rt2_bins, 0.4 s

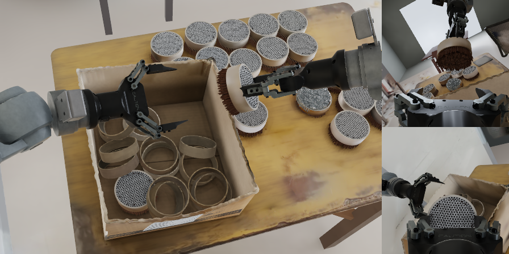R 606 -127 285, 13 86 -49, 70 -43 -57, 77. L 608 -19 256, 38 -89 -26, -86 -23 -45, 100. Camera 169 3 870, 51 -5 -86, -1 -100 6

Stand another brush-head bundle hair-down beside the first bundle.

0 129 103 120 96 128 125 163 152 161 133 128 128 128 1
